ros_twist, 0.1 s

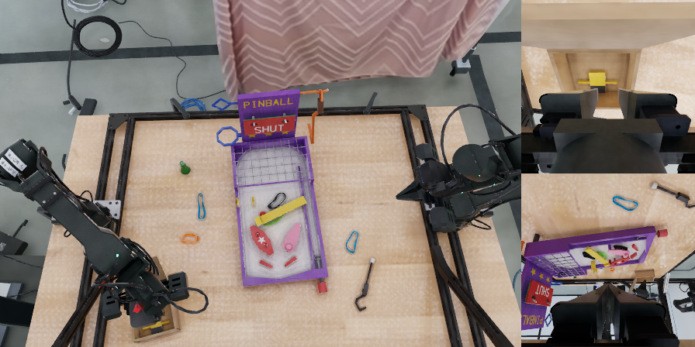R -7 -285 221, 0 72 -69, -100 1 1, 0. L -212 284 64, -34 -7 -94, 24 -97 -1, 25. Camera -312 22 997, 43 1 -90, -2 -100 -2

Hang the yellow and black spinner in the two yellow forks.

right_twist: {linear: {x: 0.000, y: 0.000, z: 0.000}, angular: {x: 0.00, y: 0.00, z: 0.00}}
right_gripper: {position: 0.000}
left_twist: {linear: {x: 0.000, y: 0.051, z: -0.015}, angular: {x: -0.04, y: 0.01, z: -0.02}}
left_gripper: {position: 0.026}
